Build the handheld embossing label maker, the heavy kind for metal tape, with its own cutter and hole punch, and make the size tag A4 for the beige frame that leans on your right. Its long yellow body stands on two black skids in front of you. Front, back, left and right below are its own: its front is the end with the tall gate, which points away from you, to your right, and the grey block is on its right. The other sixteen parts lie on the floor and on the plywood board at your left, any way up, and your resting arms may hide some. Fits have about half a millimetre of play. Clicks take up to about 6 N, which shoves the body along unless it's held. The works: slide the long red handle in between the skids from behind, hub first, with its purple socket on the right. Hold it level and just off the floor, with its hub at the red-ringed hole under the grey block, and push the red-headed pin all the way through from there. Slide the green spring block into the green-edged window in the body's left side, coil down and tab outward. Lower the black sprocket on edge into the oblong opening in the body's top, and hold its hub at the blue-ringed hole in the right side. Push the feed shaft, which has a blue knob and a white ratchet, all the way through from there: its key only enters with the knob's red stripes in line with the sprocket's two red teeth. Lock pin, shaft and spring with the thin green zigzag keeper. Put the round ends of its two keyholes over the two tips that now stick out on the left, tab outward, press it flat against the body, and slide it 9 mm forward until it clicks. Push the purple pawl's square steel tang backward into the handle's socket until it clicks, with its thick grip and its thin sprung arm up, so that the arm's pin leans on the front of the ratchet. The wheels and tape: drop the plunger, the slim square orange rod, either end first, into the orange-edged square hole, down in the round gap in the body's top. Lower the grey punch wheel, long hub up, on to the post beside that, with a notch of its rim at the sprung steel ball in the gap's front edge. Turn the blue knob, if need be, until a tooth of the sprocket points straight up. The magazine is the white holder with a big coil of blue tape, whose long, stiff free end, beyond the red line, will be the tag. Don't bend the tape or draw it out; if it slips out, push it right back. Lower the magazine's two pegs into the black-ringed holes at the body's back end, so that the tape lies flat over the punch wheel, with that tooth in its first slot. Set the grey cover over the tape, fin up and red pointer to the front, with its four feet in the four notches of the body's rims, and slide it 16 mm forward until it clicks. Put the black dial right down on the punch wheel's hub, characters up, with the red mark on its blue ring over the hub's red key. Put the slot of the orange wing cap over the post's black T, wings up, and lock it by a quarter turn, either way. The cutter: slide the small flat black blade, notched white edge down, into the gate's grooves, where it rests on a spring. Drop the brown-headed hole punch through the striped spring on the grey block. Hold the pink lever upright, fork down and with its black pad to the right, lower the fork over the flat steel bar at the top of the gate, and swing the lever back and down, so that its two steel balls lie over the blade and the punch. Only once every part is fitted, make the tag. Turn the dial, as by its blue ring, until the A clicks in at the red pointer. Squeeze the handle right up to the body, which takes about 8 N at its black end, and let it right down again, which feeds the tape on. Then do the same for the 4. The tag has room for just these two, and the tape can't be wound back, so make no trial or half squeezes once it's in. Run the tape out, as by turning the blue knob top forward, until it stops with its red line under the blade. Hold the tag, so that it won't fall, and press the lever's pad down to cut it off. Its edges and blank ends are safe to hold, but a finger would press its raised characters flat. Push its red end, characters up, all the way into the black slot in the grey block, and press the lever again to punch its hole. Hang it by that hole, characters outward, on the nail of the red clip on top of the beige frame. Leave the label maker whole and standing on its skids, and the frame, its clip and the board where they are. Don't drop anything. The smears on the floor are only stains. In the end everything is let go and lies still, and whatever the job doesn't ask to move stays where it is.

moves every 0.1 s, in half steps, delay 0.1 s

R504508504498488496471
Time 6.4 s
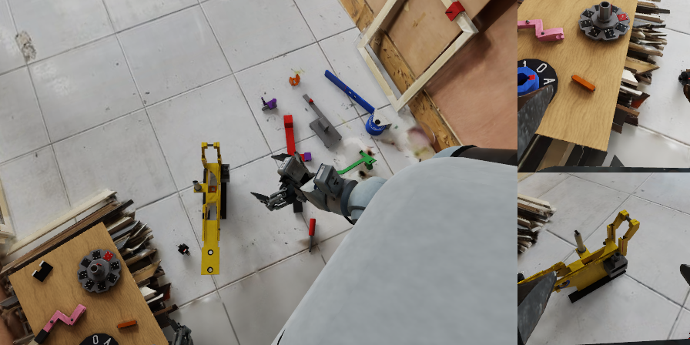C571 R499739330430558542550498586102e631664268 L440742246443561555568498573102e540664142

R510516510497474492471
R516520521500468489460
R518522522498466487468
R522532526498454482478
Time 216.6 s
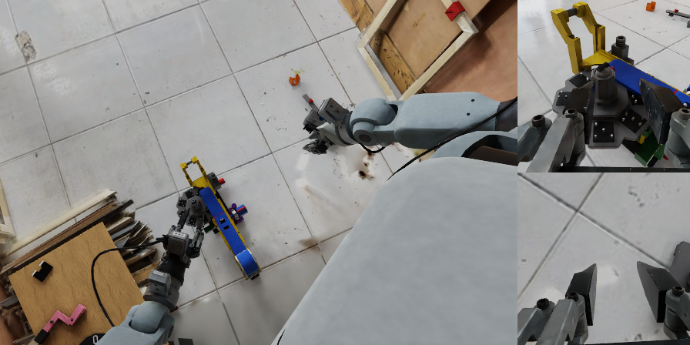C571 R537777370473594523559497581036e626654327 L461767317522534592597500477037e426662204

R565510589481554477500e463510545 L490500502
R565510591479554478500e449468595 L497498503
R547506564490528485500 Le508512480
R519504526498506493500 Le508512480
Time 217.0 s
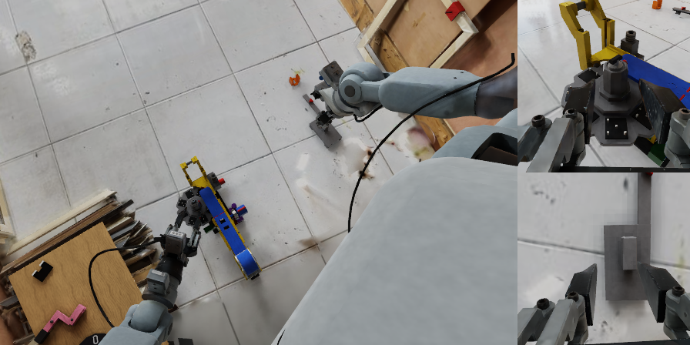C571 R547778384492598517581497558036e621655333 L460767317521534592597500477037e428665203

R503506491 L494498500
R498502496
hold
hold
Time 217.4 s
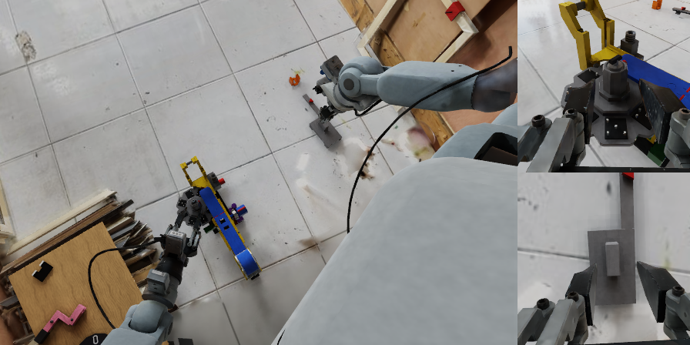C571 R548779385494599516582496557036e619655336 L459767317521534592598500478037e429666201

hold
R496518499
R494532500
R496536499e482504516
R499528501501500501500e484492523
R500520506
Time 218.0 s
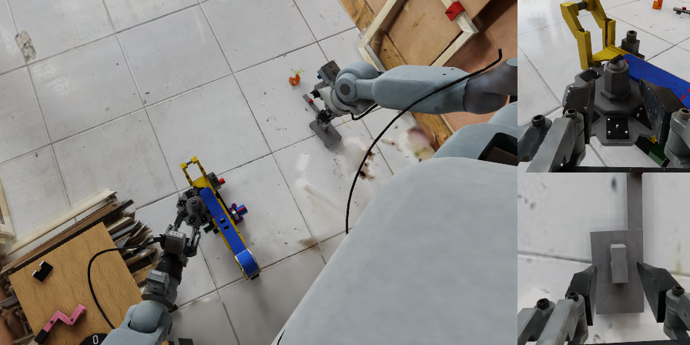C571 R547785386493598516582496557036e616656337 L459767317521534592598500478037e429666200

R501512501
R497510500500500500490e486488520
R499512501500500500490e484486526
R502514504501500499492
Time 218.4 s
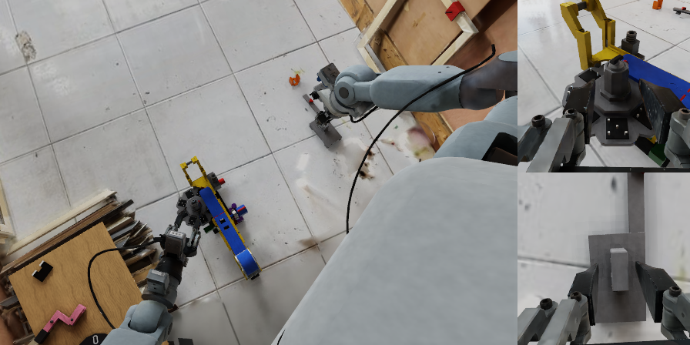C571 R547787386493598516582496557031e614655340 L459767317521534592598500478037e429666200

R501516501
R497516500e486498515
R499510499500500500474e488492516
R500502503500498500474
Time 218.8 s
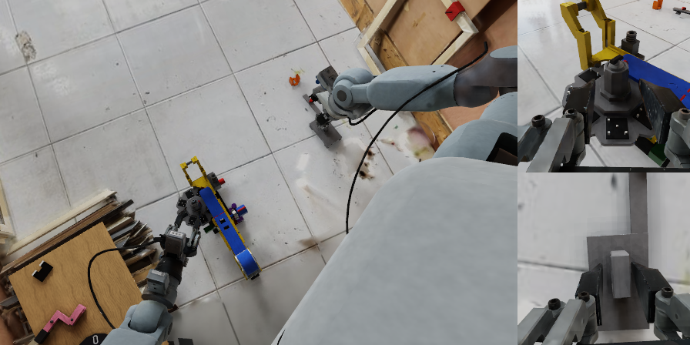C571 R547790386494598517582495557021e612655342 L459767317521534592598500478037e429666200

R501498501500500500484
R501500501500500500487
R501500501500500500487
R500500500500500500487
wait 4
R500492500
R500486500
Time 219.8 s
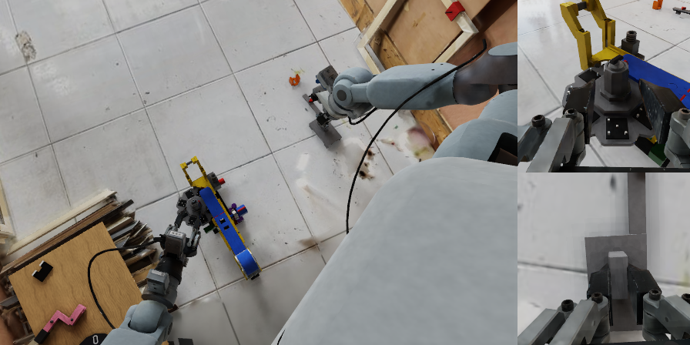C571 R547790386494598517582495557014e612652343 L459767317521534592598500478037e429666200

R500460500
R497438500e512438528
R494454503e505452524
R493484499
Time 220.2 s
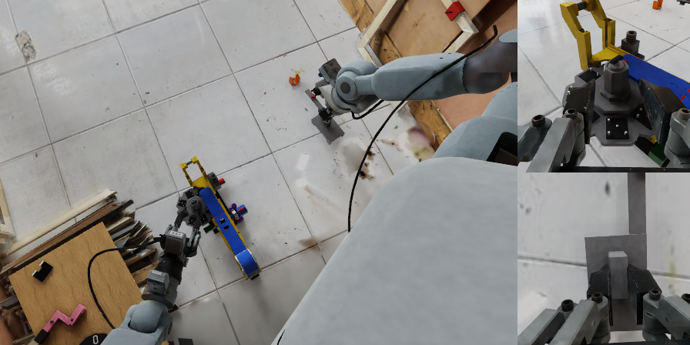C571 R547781388494598517582495557014e614647346 L459767317521534592598500478037e429666200

R497502492
R498500496
R498500496
R498500496
R497500497
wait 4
R466486457
R432474417
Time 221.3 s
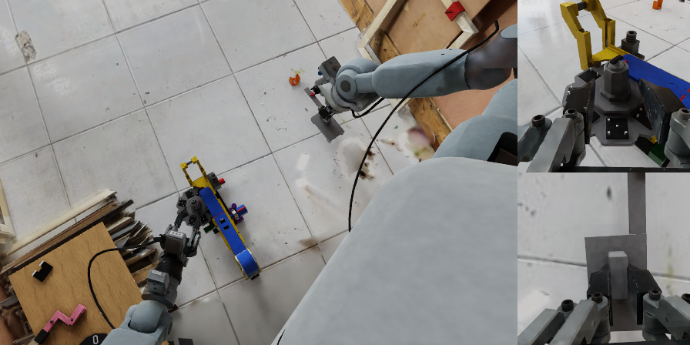C571 R547781385496598518582493556014e614646346 L459767317521534592598500478037e429666200

R402466388497500503490
R403464390
R403464396499500504490
R405466397e476544491
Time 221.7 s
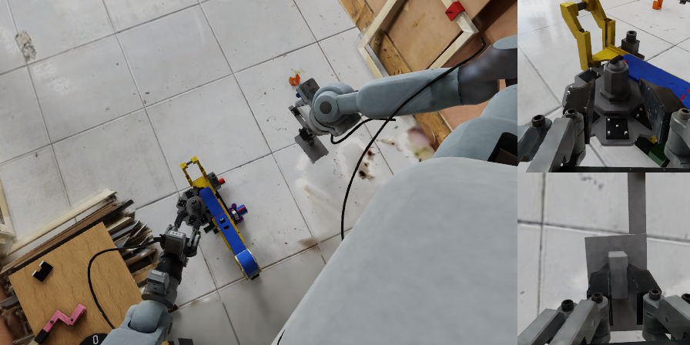C571 R529775364496598517583494555014e611653344 L459767317521534592598500478037e429666200

R406468395499500504490e467554488
R408470394499500504490
R407472391
R409472393497502503490
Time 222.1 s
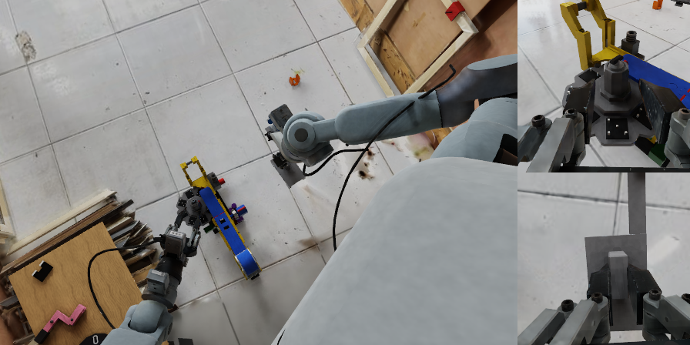C571 R512769343495598517584495555014e603666339 L459767317521534592598500478037e429666200

R409474395
R409476395
R412478395499502504490
R412480395
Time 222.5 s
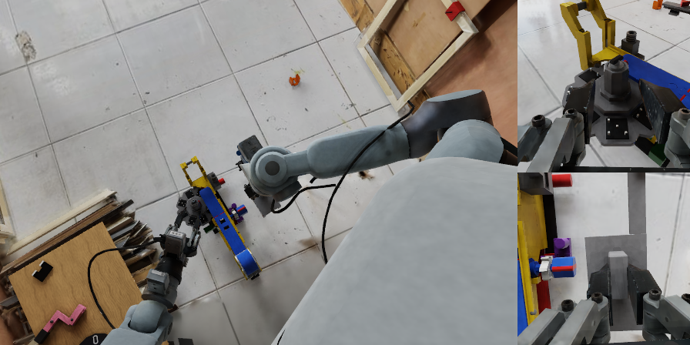C571 R494764323494598516585496553014e589680332 L459767317521534592598500478037e429666200

R413484397
R412488398499502501490
R447518437e407488547
R476544488e454488528
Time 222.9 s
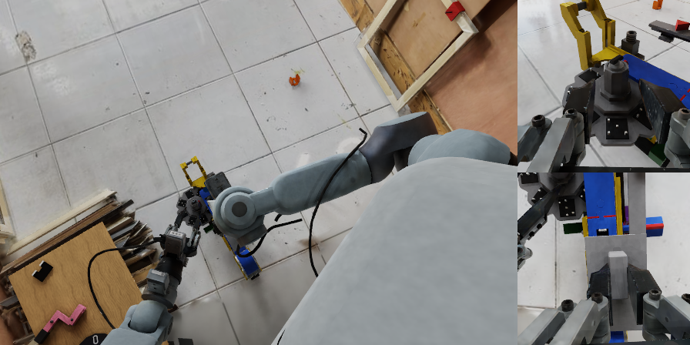C571 R478762303492599515586499552014e573688328 L459767317521534592598500478037e429666200

R503540503
R504516501
R497502500
hold
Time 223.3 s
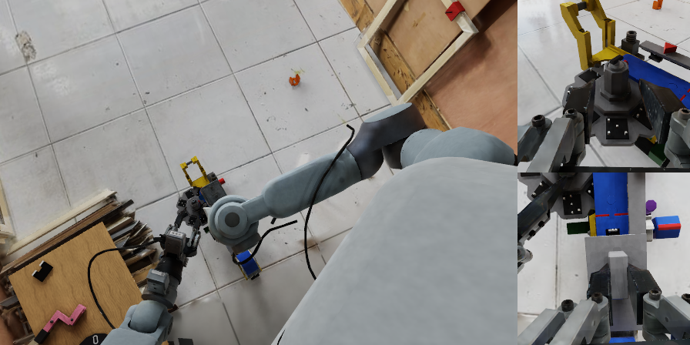C571 R479768303493599516585498552014e569687331 L459767317521534592598500478037e429667201

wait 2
L503504508
L503506517
L505506518
L505506510e514518488
L503506508499500499493e516520483
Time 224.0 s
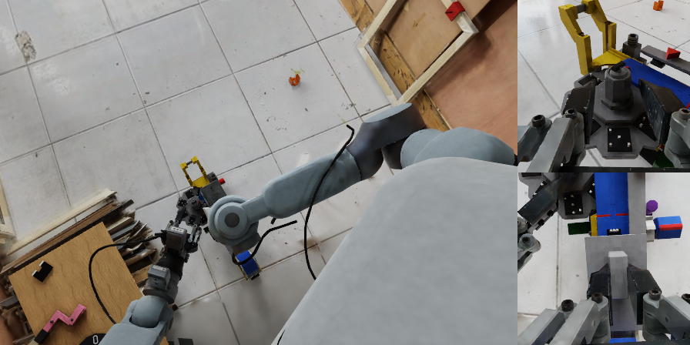C571 R478768303493599516585498552014e569687331 L460768320521534592597501477037e430668202

L499506510500498497493
L499506513500498500495
L503506514
L505504510
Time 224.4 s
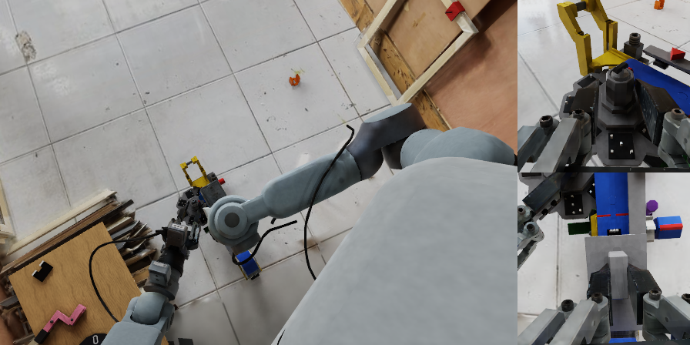C571 R478768303493599516585498552014e569687331 L460769322521534592597500478030e432670201

L500504503500500500470e510512490
L499504499500500500470e509510487
L499502499499498499478
L499504499499500499478
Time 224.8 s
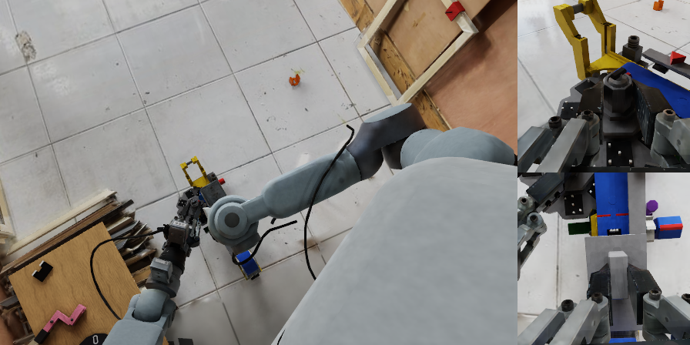C571 R478768303493599516585498552014e569687331 L461769323521534592597500477023e433672200

L499504499500500500478
L499502499
L497502497
hold
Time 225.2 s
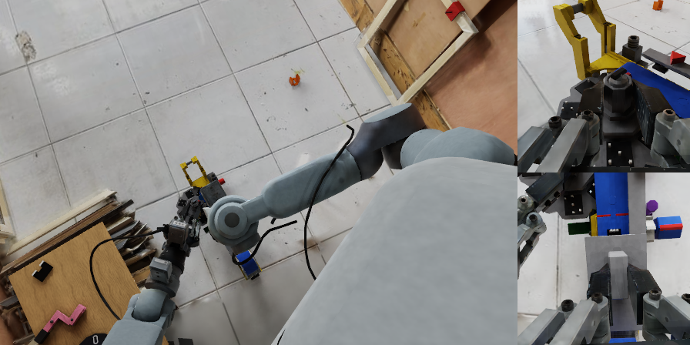C571 R478768303493599516585498552014e569687331 L461769323522534592597500477023e433672200

hold
L499504499
L499504499
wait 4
R500502500
R501504499
R500506497
R500508497501498501490e493490516
R501508499e492488520
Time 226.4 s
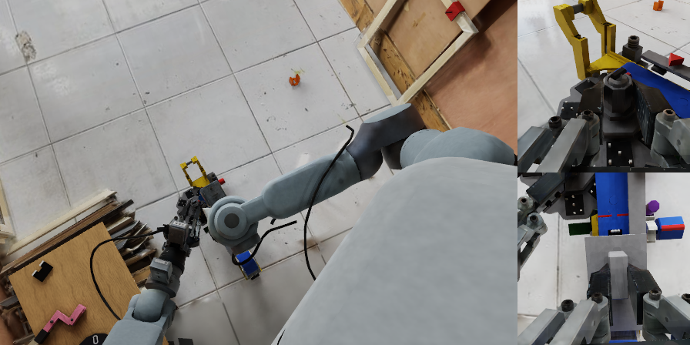C571 R478769303492598516585498552014e568686331 L461769323521533592597500477023e433672200

R503506500
R501506499
R501506499
R501506499e495492511
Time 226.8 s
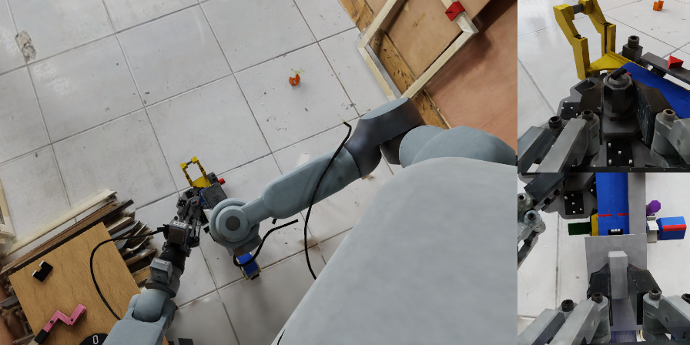C571 R478769303492598517585498552014e567685333 L461769323521533592597500477023e433672200

R501504499e495492511
R501504499
R501504499
R501504499
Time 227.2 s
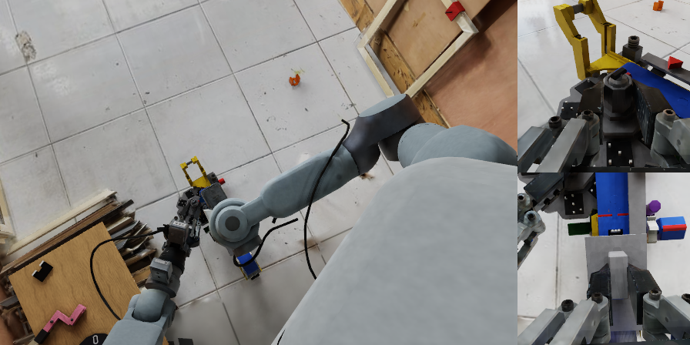C571 R478769303492598517585498552014e566684335 L461769323521533592597500477023e433672200

R501504499
R501504499
R501504499
R503504497
R504504496
R504502498
R501502499e492488517
R501504499e488486519
R501504496
R501502496
R501500496
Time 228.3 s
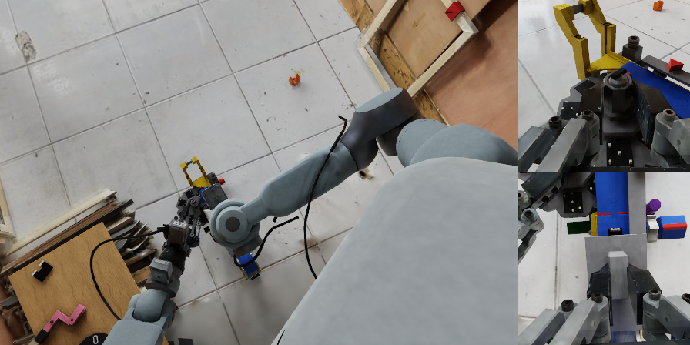C571 R479770303492598517585498553014e565682337 L461769323521533592597500477023e433672200

Re491488516
R503500497e488484519
R503500500
R504500501
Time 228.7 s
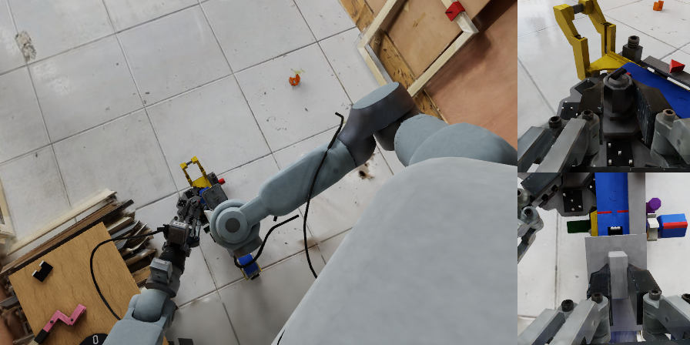C571 R479770303492598517585498552014e563681339 L461769323521533592597500477023e433672200

R501498501
Re489486517
Re485484519
R500500500
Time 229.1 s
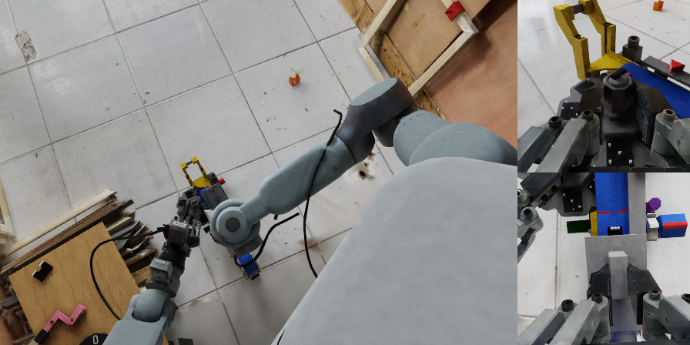C571 R479770303492598517585498552014e562680341 L461769323521533592597500477023e433672200

hold
R501502499
Re492490509
Re490490510
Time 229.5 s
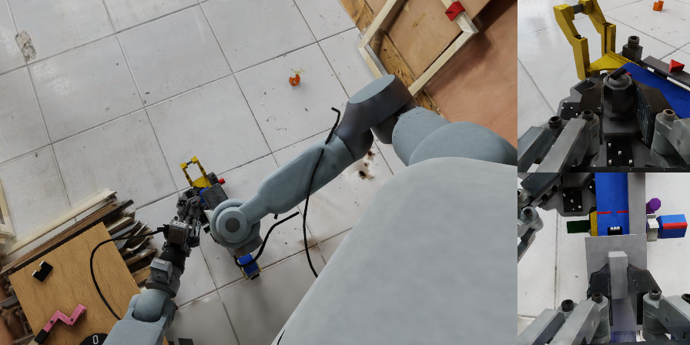C571 R479770303492598517585498552014e561679342 L461769323521533592597500477023e433672200

hold
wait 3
R501504499
R501506499
R503508500
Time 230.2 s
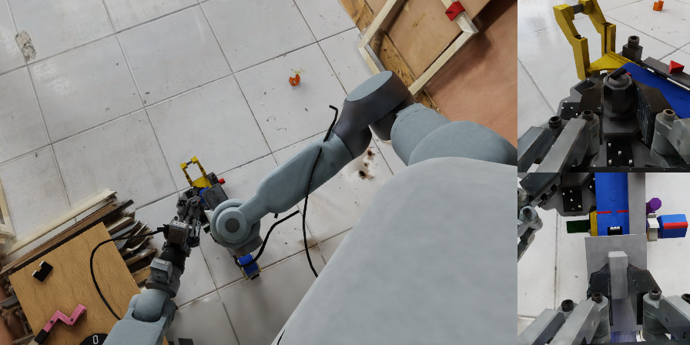C571 R479770303492598517585498553014e560677343 L461769323521533592597500477023e433672200

R503510500e489492509
R503508500e489492509
hold
hold
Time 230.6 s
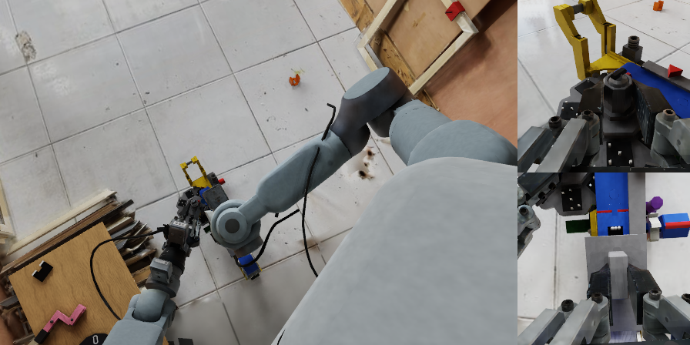C571 R479771303492598516585498552014e559677344 L461769323521533592597500477023e433672200

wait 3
R499500501 L500500497
R494498503 L501500499
R497500506
R500502508501502499490
R503502508e485486513 L501500499e509510484
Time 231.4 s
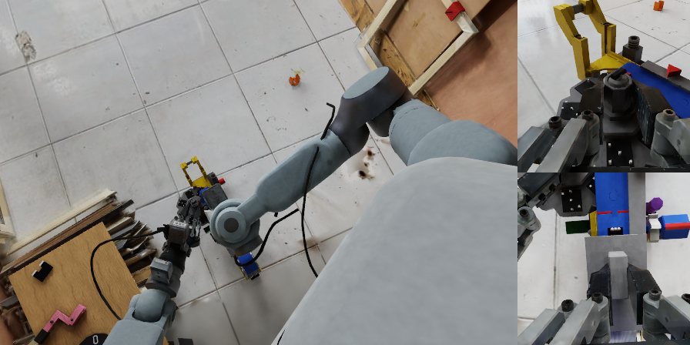C571 R479771303492598516585498553014e558676345 L461769323521533592597500478023e434672200

R505502510e482482516 L504500498e511512483
R503502511
R503502508 L504500498
R502502507 L504500498
